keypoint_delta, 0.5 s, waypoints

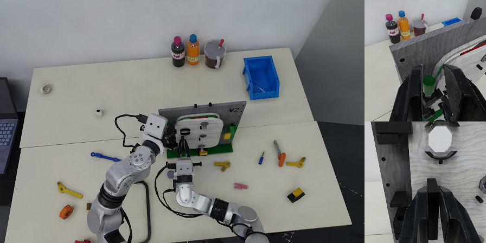R -17 841 334, -5 -13 99, 100 1 5, 10. L -54 711 347, 39 37 84, 91 -1 -42, 21. Camera 1017, -2 90 44, 100 2 0

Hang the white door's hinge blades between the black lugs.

R500500500510501501490501500 L498499500493499505501498500
